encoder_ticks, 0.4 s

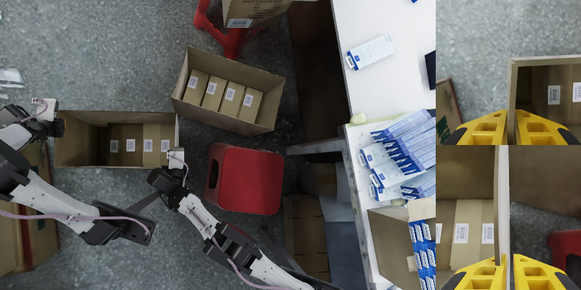R joints 74 177 127 -10 30 48, 242 243 -204, 59 29 -75, 34 -94 -9, 4. L joints 65 144 75 -6 12 46, 215 698 -163, 29 16 -94, 31 -95 -6, 5. Camera 271 122 848, 7 -1 -100, 34 -94 4
2891,4059,3494,1930,2387,2589,4,2786,3686,2902,1982,2182,2570,5

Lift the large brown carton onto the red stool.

2893,3847,3345,1860,2409,2585,0,2775,3498,2852,1838,2177,2553,0
